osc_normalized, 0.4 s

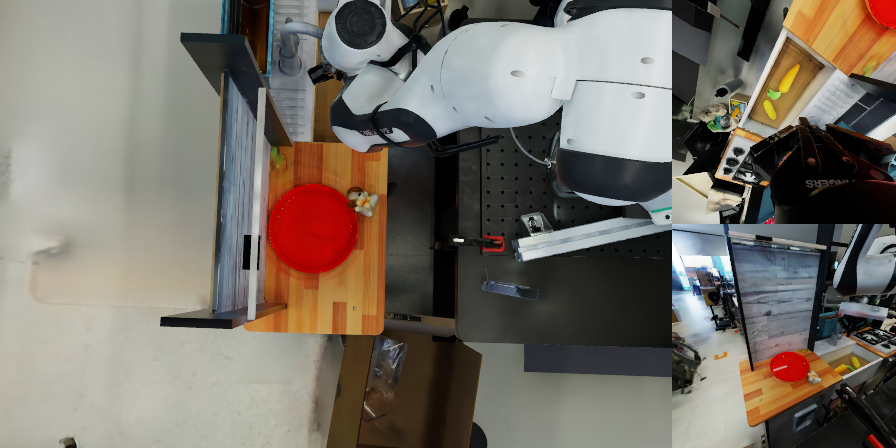R 572 -173 134, 10 -16 -98, 82 57 -1, 1. Camera 547 225 1275, 1 -9 -100, -100 -7 0

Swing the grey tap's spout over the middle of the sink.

[-0.029, -0.060, -0.002, -0.001, 0.008, 0.050, 1.00]
